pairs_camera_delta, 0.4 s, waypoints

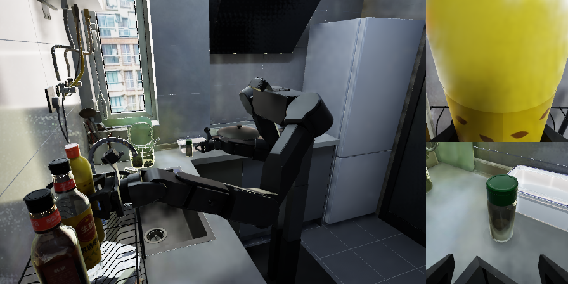R -76 27 1544, -75 13 65, 61 -25 75, 72. L -295 131 555, -95 19 -27, -32 -33 89, 50. Base. Camera 649, 0 -94 -34

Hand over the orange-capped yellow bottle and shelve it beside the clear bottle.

R: position x=-1 y=-1 z=+4 rotation rx=+0.5 ry=+0.1 rz=-0.3 grip=-1 | L: position x=+0 y=+0 z=+1 rotation rx=+0.0 ry=+0.1 rz=-0.1 grip=+18
